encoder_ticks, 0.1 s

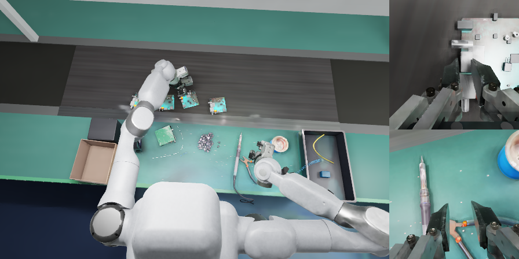R joints 50 2 -113 137 119 -11 57, 349 -309 114, 45 -7 -89, -15 -99 0, 28. L joints 165 92 -87 -12 -61 16 57, 702 60 9, 12 -32 -94, -94 -33 -1, 15. Camera 62 -25 1263, 32 2 -95, 6 -100 0
2620,2073,766,3606,3406,1923,2702,28,3921,3089,1063,1913,1351,2234,2699,15

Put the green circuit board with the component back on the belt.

2620,2073,766,3606,3406,1923,2702,29,3921,3088,1057,1909,1356,2236,2697,28
